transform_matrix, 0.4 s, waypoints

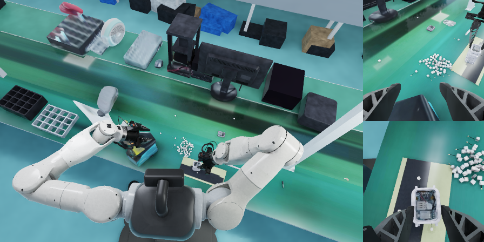R 265 -164 71, 6 47 -88, 99 -12 0, 34. L 379 116 202, 27 -71 -65, -94 -35 0, 51. Camera -109 -44 1219, 49 -1 -87, 1 -100 2
right matrix: 0.101 0.993 0.058 0.265 0.875 -0.117 0.469 -0.164 0.473 0.003 -0.881 0.071; gripper: 0.034
left matrix: 0.222 -0.937 0.269 0.379 -0.606 -0.348 -0.715 0.116 0.764 -0.004 -0.646 0.202; gripper: 0.051

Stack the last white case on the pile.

right matrix: 0.094 0.994 0.055 0.266 0.877 -0.109 0.468 -0.165 0.471 0.004 -0.882 0.070; gripper: 0.051
left matrix: 0.222 -0.937 0.268 0.379 -0.606 -0.348 -0.715 0.116 0.764 -0.004 -0.646 0.202; gripper: 0.052
